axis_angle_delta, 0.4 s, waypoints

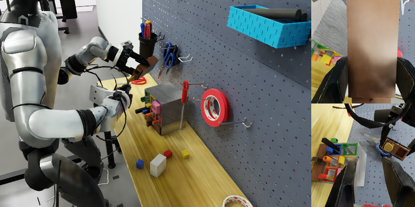R 233 -35 211, 35 91 -24, 24 16 96, 29. L 305 53 243, 85 -25 -47, 37 -36 86, 51. Camera 162 -711 605, 20 81 -55, 97 -24 0

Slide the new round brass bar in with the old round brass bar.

right position: 0.5 -0.2 2.0; rotation: -0.45 -0.85 0.28 25.2; gripper: 2.8
left position: 0.0 -0.1 0.0; rotation: 0.20 -0.15 -0.97 0.2; gripper: 3.9
